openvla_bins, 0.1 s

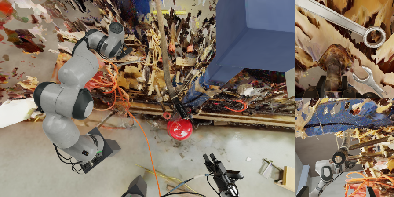R 332 312 897, -44 -86 25, -15 35 92, 76. L -219 -331 1162, -17 8 98, -79 59 -18, 25. Camera 2101, 0 -28 -96

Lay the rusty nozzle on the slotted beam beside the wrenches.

128 128 128 128 128 128 216 128 128 128 128 128 129 159
